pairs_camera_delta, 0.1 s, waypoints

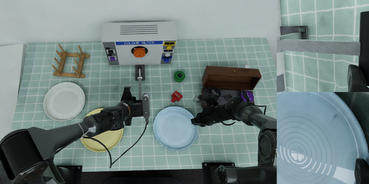R 240 123 848, -36 32 88, 91 -10 41, 3. L -21 41 819, 23 -17 96, 1 98 17, 18. Camera 858, -2 -38 -92

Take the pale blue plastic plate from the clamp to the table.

R: position x=-1 y=+8 z=+4 rotation rx=-1.2 ry=-0.3 rz=-1.0 grip=-3 | L: position x=+6 y=+3 z=-2 rotation rx=-0.8 ry=+1.3 rz=-0.4 grip=-18
